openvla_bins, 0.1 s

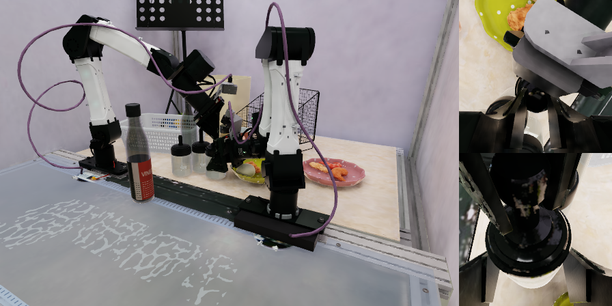R -43 29 893, -85 5 52, 49 -29 83, 65. L -37 -56 861, 69 67 27, 2 36 -93, 20. Camera 383, 0 -94 -34

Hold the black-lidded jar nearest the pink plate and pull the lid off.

128 128 128 128 128 128 72 126 124 126 128 127 131 0
